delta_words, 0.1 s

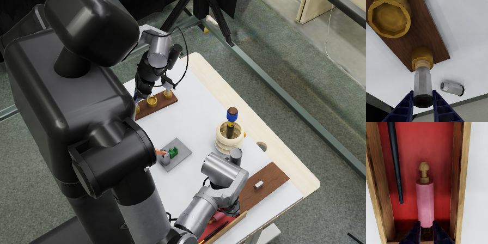R 131 1308 548, 0 100 0, -61 0 79, 15. L -182 1284 981, -33 94 -7, 10 -3 -99, 23. Camera 1369, 0 83 56, 100 0 0

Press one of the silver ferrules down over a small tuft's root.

R right 0 close 1 L right 0 tipaway 0 close 23
